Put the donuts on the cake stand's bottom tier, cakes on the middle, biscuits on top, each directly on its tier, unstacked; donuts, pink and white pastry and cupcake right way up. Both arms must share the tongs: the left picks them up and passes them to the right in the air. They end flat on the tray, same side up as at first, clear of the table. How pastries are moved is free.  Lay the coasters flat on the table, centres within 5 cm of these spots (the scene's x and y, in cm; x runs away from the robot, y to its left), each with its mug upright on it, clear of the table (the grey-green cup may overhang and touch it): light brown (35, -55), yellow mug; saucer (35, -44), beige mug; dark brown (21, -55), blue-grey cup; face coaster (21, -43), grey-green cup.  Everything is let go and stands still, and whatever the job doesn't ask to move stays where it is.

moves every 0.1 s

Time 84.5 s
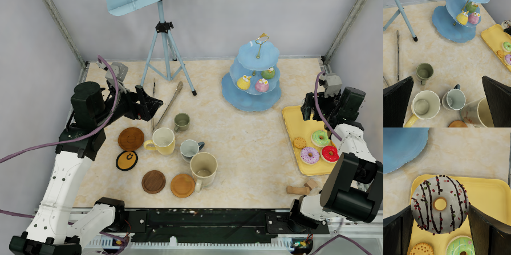C561 R601703386492551586599497511066 L465656361563525574577463448089

R464465492489529504500
R465470488490527503500
R469473486491524503500
R474477484492522502500
R486483485494519501500
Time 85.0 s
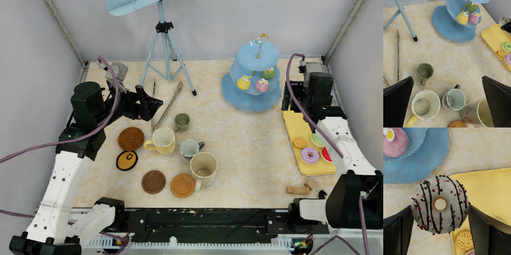C561 R584694385504559581600500496066 L465656361563525574577463448089

R482484489497518501500
R478484492499517500500
R468482495501517500500
R476482498502515500500
R480488501502517499500
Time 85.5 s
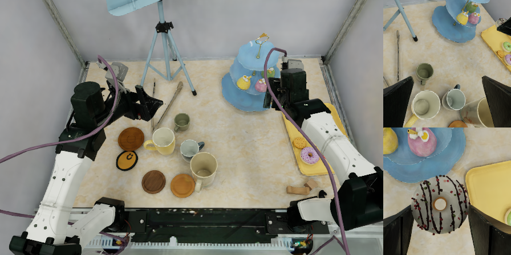C561 R569689384512561578599500485066 L465656361563525574577463448089

R480492502503518499500
R472492505505519498500
R477491504505515498500
R480490506507517498500
R481489508508518497500
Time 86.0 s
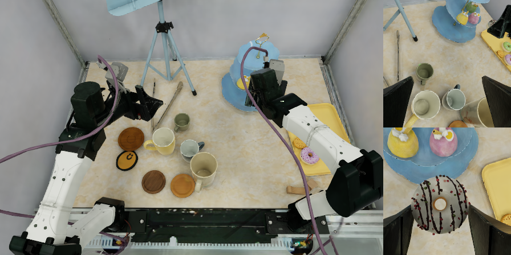C561 R556690385519560578597499477066 L465656361563525574577463448089

R474489511510519497500
R477491508509516497500
R481494509509517497500
R484494511509519496500
R481493513510518496500
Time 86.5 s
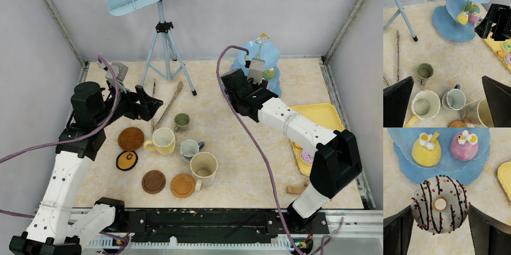C561 R541690391531553579593499464066 L465656361563525574577463448089

R476500514510518495500
R480505514509519494500
R490501511508517495500
R493506513508517494500
R496509513508517494500
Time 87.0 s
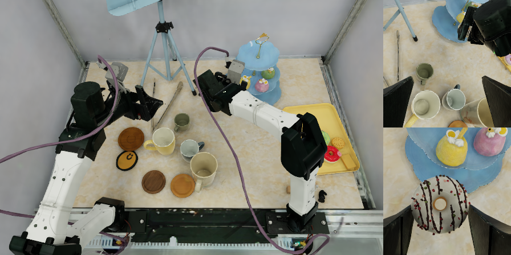C561 R530697397543548576587499451066 L465656361563525574577463448089

R499503512508515494500
R499509512507514494500
R503511511506513493500
R503509515507513494500
R505512515506512493500
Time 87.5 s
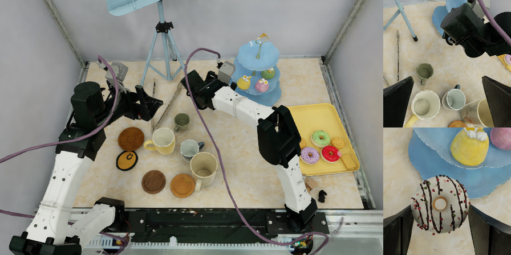C561 R524706405552545572581500441066 L465656361563525574577463448089

R511514514505511493500
R516512516505510493500
R520506514505509493500
R522500512505507494500
R523495511506507495500
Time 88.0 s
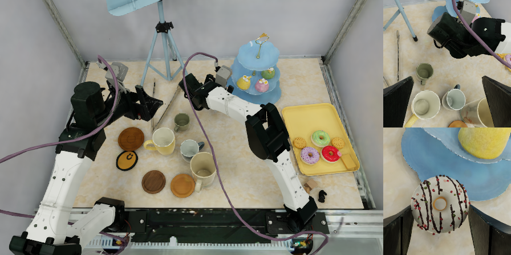C561 R525715409557544569578499437066 L465656361563525574577463448089

R521493510506506495500
R525501511504507494500
R529509512502508493500
R532516513501509492500
R532518513500509492500
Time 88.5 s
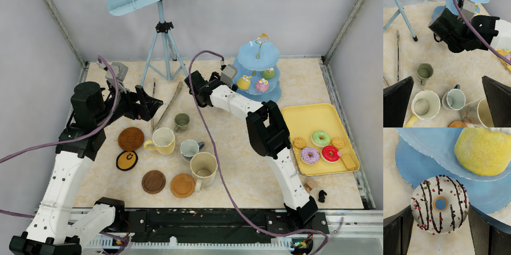C561 R530719414560544567574500433066 L465656361563525574577463448089

R524509509502508493500
R519502508503507494500
R515496508504506495500
R515494507505506496500
R516496505504506495500
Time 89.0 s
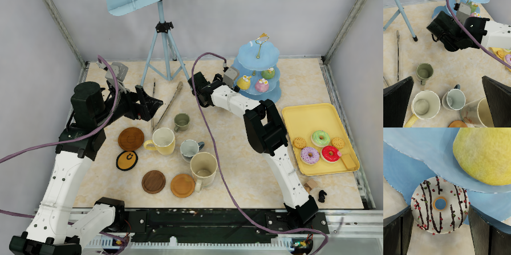C561 R534725417563544564572498430066 L465656361563525574577463448089

R516497504504506495500
R515498504504506495500
R514496504504505496500
R514496504504505496500
R514498504503506496500
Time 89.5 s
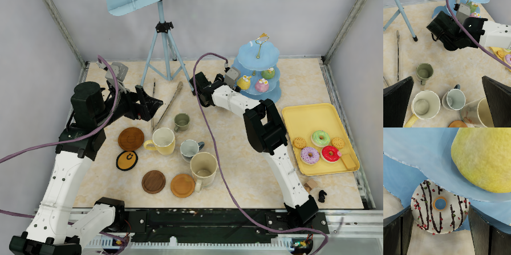C561 R535727418564544563571499429066 L465656361563525574577463448089

R514501503502506495500
R513499501502505495500
R513498498501504495500
R513498497501504495500
R513498496501504495500
R513498496501504495500
R512498496500504495500
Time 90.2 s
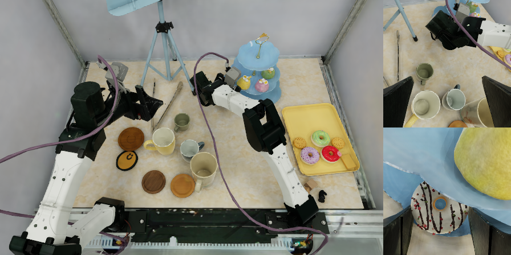C561 R535727419565543563569501428066 L465656361563525574577463448089

R513498496500504495500
R513498496500503494500
R513497496500503494500
R513498496500503494500
R513498496500503494500
R513498496500503494500
R513498496500503494500
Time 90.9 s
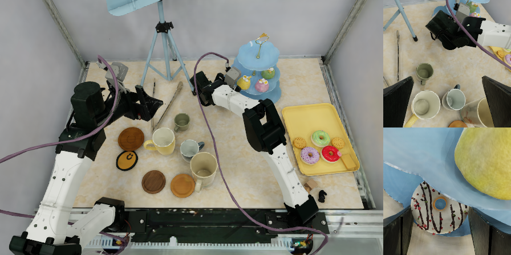C561 R535727420565543563569502428066 L465656361563525574577463448089

R513498495500503494500
R513498495499503494500
R514498495499503494500
R514498495499503494500
R514498495499503494500
R514498495499503494500
R514498495499503494500
R514498495499503494500
R513498495499503494500
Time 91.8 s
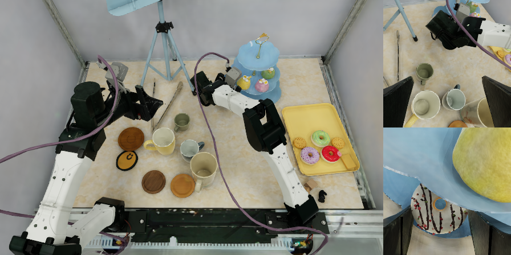C561 R536727419565543562569501427066 L465656361563525574577463448089

R511497495499503494500
R507497496500502496500
R504497497501502497500
R503497499
R503497499
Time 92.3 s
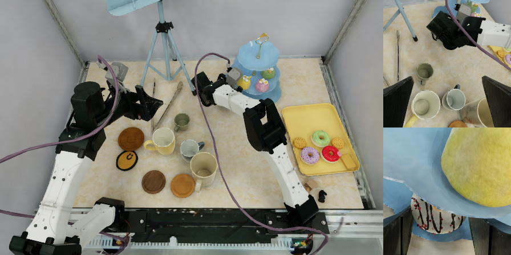C561 R538727419567542561568498427066 L465656361563525574577463448089

R502497499
R502497499
R502497499501501498514
R502497499501501498514
R502497499501501498511
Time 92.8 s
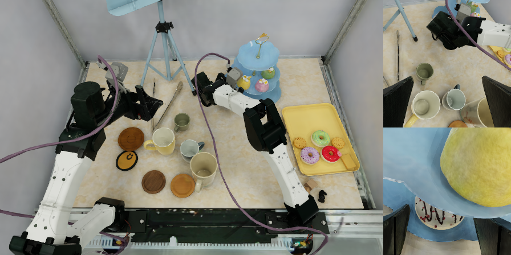C561 R538727419567541561568498426079 L465656361563525574577463448089

R502498499
R501498499
R502497500
R498490497501500498500
R495482494502499498500
R492475491502498498500
R490468490502497498500
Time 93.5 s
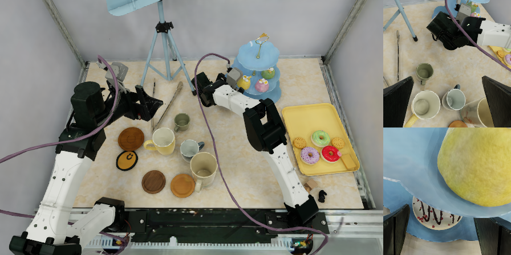C561 R538727418568541561568496427079 L465656361563525574577463448089

R481458484503494499500
R473447479504491499500
R470442475505491499500
R470443475504493499500
R485445468503496500500
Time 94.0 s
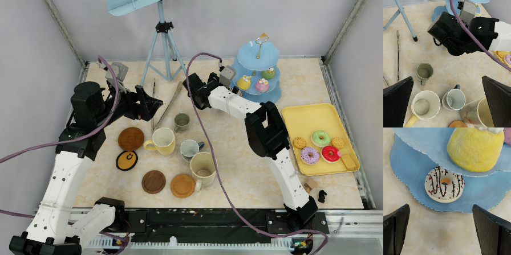C561 R529716410562540567574496433079 L465656361563525574577463448089

R499448462501498500500
R517444457501499502500
R528442455501499503500
R531449458501499504500
R529459464501499505500
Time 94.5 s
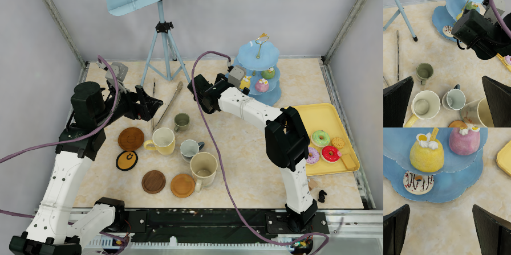C561 R537699396562541568575496434079 L465656361563525574577463448089

R525471470500499504500
R527481473498499504500
R530484475497499504500
R533484477497499504500
R535483480499499505500
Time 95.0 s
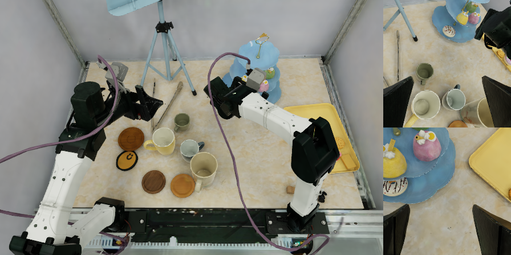C561 R550693385562543566574495433079 L465656361563525574577463448089

R535485482499499505500
R536489483499499505500
R522492490499498505500
R522495490499498505500
R523497489499497505500
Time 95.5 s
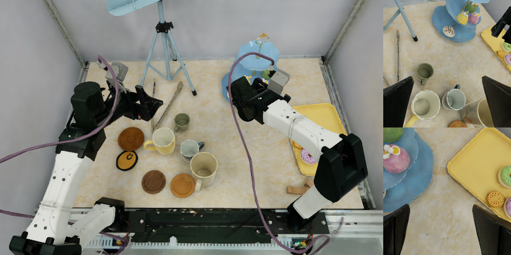C561 R564690379563545564573496431079 L465656361563525574577463448089

R532499485499497504500
R525496490500497504500
R521495490501496505500
R520500490500495505500
R528506484498495505500
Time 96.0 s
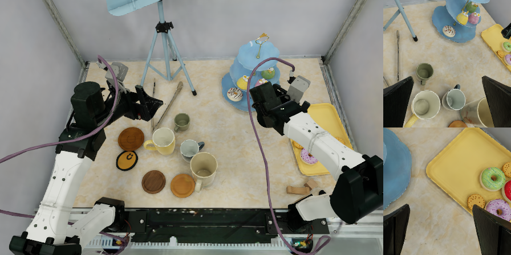C561 R576691373563547562572496431079 L465656361563525574577463448089

R521502489499496504500
R516502489500495505500
R514506487500494505500
R517512482499494505500
R521511478499495506500
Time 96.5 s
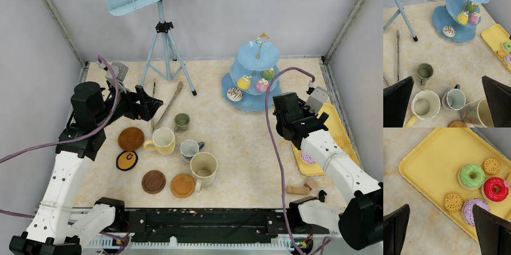C561 R591695363562551559571495430079 L465656361563525574577463448089

R518510479500494507500
R509508488500494506500
R506509489499494505500
R504510491499493505500
R507513488499494505500
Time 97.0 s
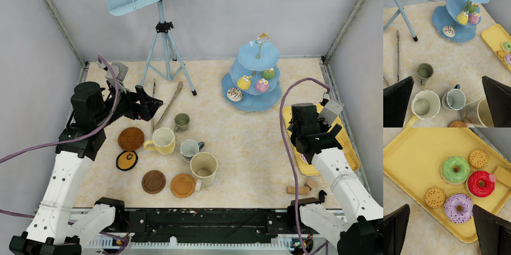C561 R598700354560555557571496430079 L465656361563525574577463448089

R509512486500495505500
R505510492501494505500
R503511495501493504500
R501512498501493504500
R499512500502493504500
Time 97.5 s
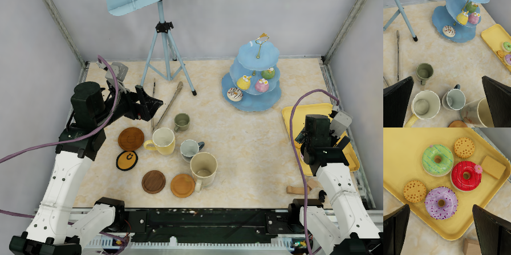C561 R604706347559559555571495430079 L465656361563525574577463448089

R498510503503494503500
R497509505503494503500
R496510507504494503500
R496511508504495502500
R495512510505495502500
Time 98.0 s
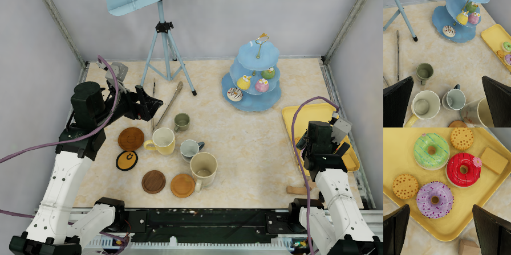C561 R605712344557561555572495431079 L465656361563525574577463448089

R494509511505495502500
R495504512506496502500
R495502513506496502500
R495502512505496502500
R495502511505496502500
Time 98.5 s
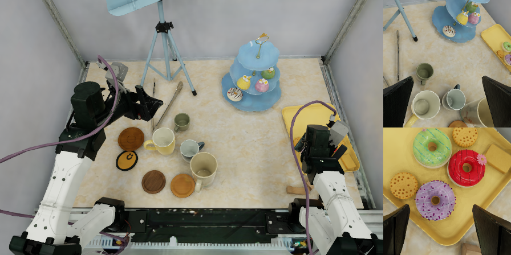C561 R605716345557561556572496431079 L465656361563525574577463448089

R495503511505496502500
R495504511504496502500
R495503511504496502500
R495501511504496501500
R495498510504496501500
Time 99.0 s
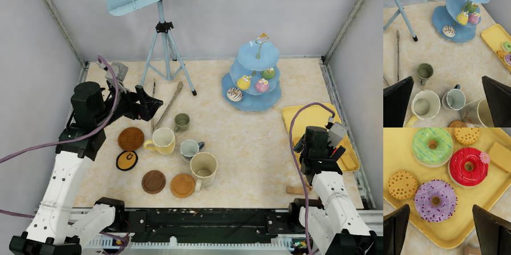C561 R605719345556561556573496431079 L465656361563525574577463448089

R495497510504496501500
R495496510504497502500
R495496509504497502500
R495496509504497502500
R495496509504497502500
R495496509504496502500
R495496509504496502500
R495496509504497502500
R495497509504497502500
R495497509503497501500
R495497509504496501500
R495496509504496501500
R495496509504497501500
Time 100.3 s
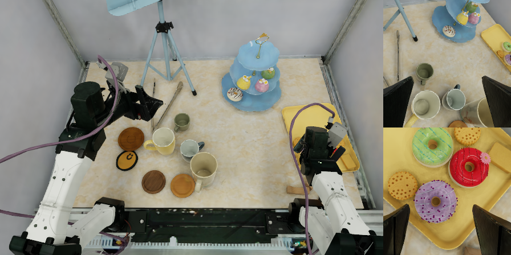C561 R605719345556560556573496431079 L465656361563525574577463448089

R495496509503497502500
R495497509503497502500
R495495509504497502500
R495495509504497501500
R495495509504497501500
R495495509504497501500
R495496509504497501500
R495495509504497501500
R496496509504497501500
R496496509504497501500
R496502509504497502500
R496508509504497502500
R496514509504497502500
R496516510504497502500
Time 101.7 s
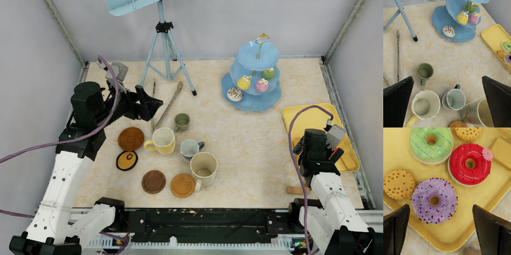C561 R605723344556561556572496431079 L465656361563525574577463448089

R496509512505496501500
R496506514506496501500
R496503514506496501500
R495502513506496502500
R495503512505497502500
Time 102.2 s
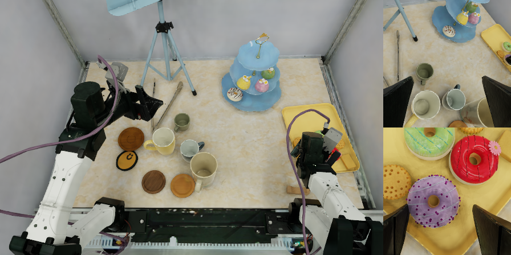C561 R605728345556561556573495431079 L465656361563525574577463448089

R495503511505497502500
R495504510505497502500
R495504510505497502500
R495503511505497501500
R495503511505497501500
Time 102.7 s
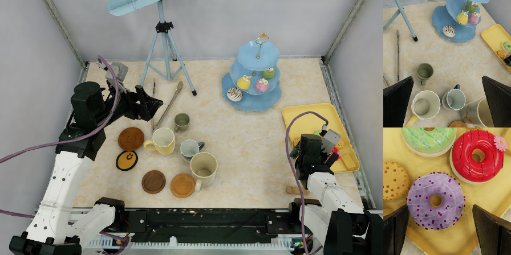C561 R605731345556561555573495431079 L465656361563525574577463448089

R495500511505497501500
R496497511505497501500
R496497508504497502500
R496497508504497502500
R495497508504497502500
R495497508504497502500
R495497508504497502500
R495497508504497502500
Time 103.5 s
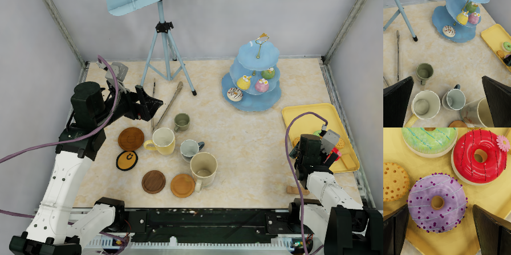C561 R605732345556561556573496431079 L465656361563525574577463448089

R495497508504497502500
R495497508503497501500
R496497506503497501500
R497498504
R498499503
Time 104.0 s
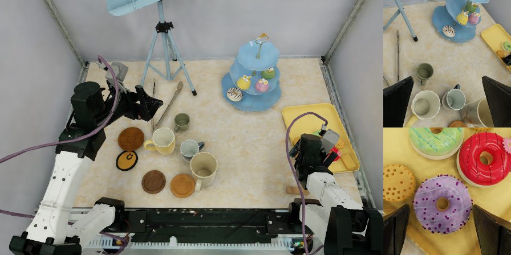C561 R604732347555560559574499433079 L465656361563525574577463448089

R498498503
R499498503
R499499502
R499498502
R499499502
R499499501
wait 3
R499499501
hold
hold
R500499501500500500495
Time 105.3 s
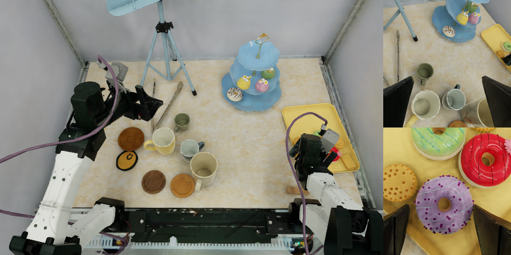C561 R604731347554559560575499433079 L465656361563525574577463448089

R500499501500500500495
R500499501500500500492
R500499501500500500492
R500499501500500500492
R500499501500500500492
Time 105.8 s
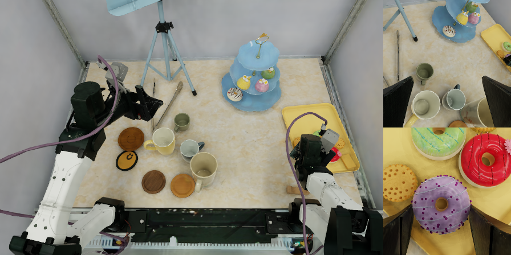C561 R604731347554559560575499433066 L465656361563525574577463448089

R500499501500500500492
R500499501500500500492
R500499501500500500492
R500499501500500500492
R500499501500500500492
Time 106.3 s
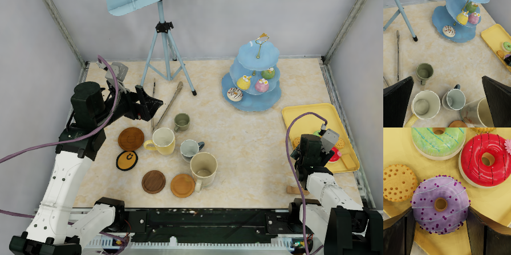C561 R604731347554559560575499433059 L465656361563525574577463448089

R500499501500500500495
R501499501500500500495
R501499501500500500506
hold
hold
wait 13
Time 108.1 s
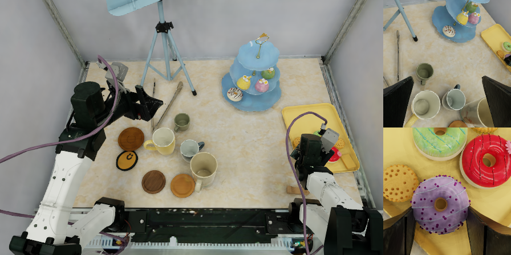C561 R604731347554560560575499434059 L465656361563525574577463448089

R500491500
R500482500
R500469499
R500461497
R499458502497496500500
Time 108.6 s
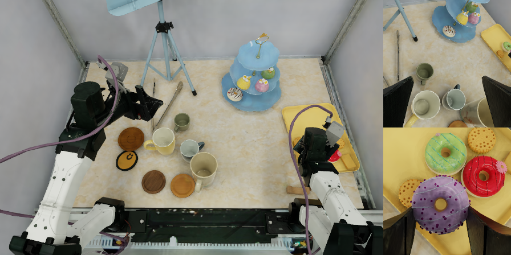C561 R604719351554556563575503434059 L465656361563525574577463448089

R499459507494491500500
R499465517493483499500
R498470526494476499500
R495478533494471499500
R492479539495468499500
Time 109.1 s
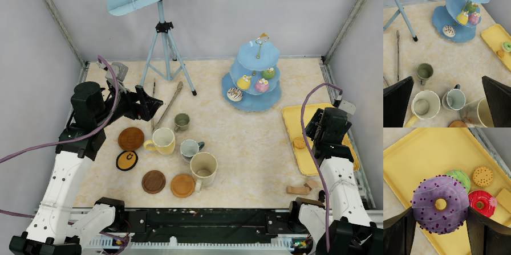C561 R607702361543556571585500448059 L465656361563525574577463448089

R490477544498466499500
R490474546501466499500
R492476546502467499500
R492479546503468500500
R491485536503474500500
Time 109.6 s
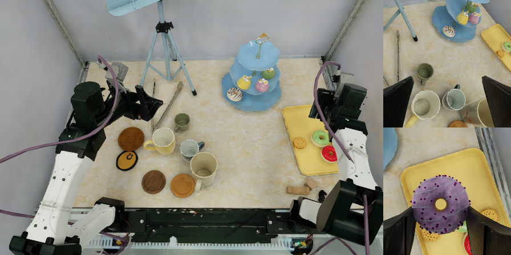C561 R608694378518557580598499479059 L465656361563525574577463448089

R490488536503473500500
R490490538504472500500
R492492532504477500500
R491497532503476501500
R489499532503474501500
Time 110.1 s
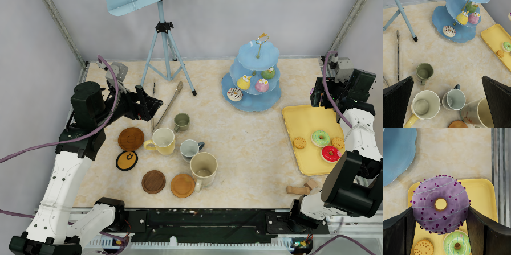C561 R608693389499556583600500501059 L465656361563525574577463448089

R489498540503470501500
R489503541503468502500
R485508535502467503500
R482511531503467503500
R479512526504467504500
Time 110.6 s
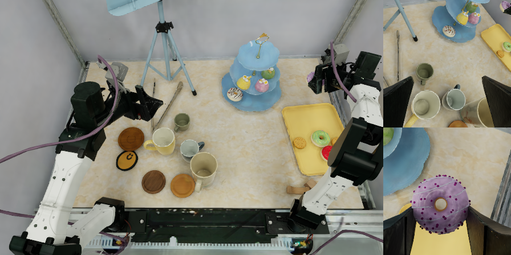C561 R609694409470552580593498536059 L465656361563525574577463448089

R476512523505467506500
R475514519506467508500
R474515517507468509500
R472516512507469511500
R471515508507470512500
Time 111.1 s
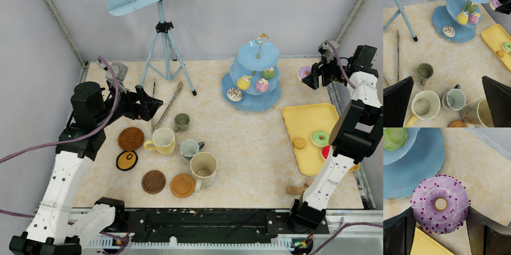C561 R605701420443545569576498565059 L465656361563525574577463448089

R470513505506473513500
R470511503506475513500
R469510500504478513500
R469509499503480512500
R467511498501483512500
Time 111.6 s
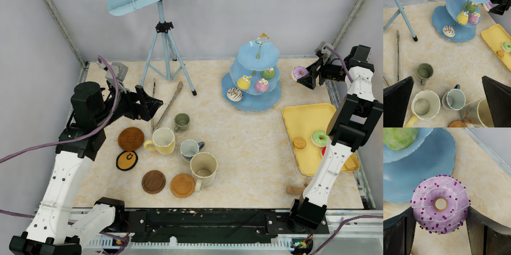C561 R602706425427536558561496579059 L465656361563525574577463448089

R464512498500484512500
R462511497499487511500
R464509497498490510500
R468506495498493509500
R472505496498495508500
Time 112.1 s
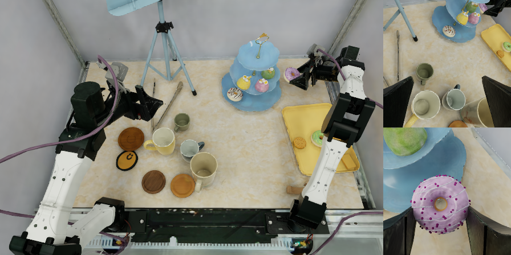C561 R595711428420532551552495585059 L465656361563525574577463448089

R469513498497494508500
R465517499496493508500
R462520501496492507500
R462525501495492507500
R469521498494493507500
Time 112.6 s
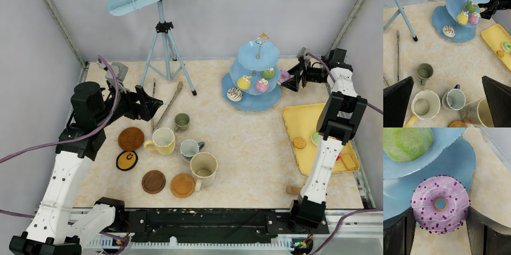C561 R588718430417532546547496588059 L465656361563525574577463448089

R475515498496494507500
R479509498497495506500
R481505497497496506500
R480505497497495505500
R480506497497495505500
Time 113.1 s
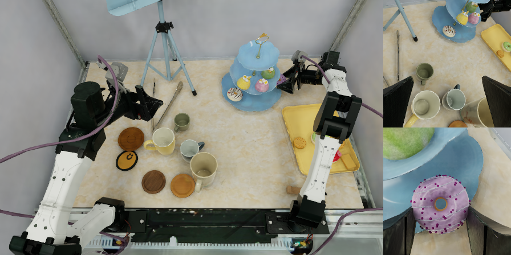C561 R585722432416532544546497589059 L465656361563525574577463448089

R480508496497495505500
R482507493496496506500
R482508493496496505500
R482509494496496505500
R481511493496495505500
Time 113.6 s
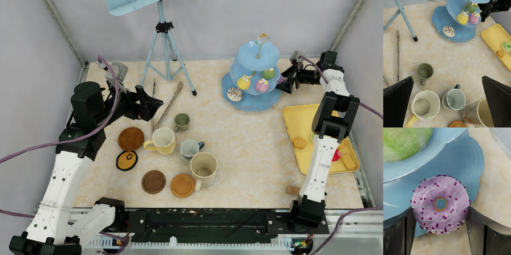C561 R584724432416532543545497589059 L465656361563525574577463448089

R482510493496496505500
R484506493497496505500
R485502493497496505500
R485501493497496505500
R486501493497496505500
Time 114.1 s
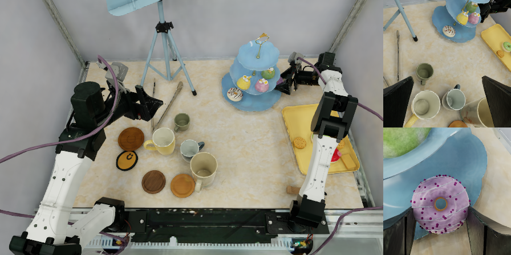C561 R583725433415532543544496590059 L465656361563525574577463448089

R485501492496497505500
R485502492496497505500
R485502491496497506500
R485502491496497506500
R485502491495497506500
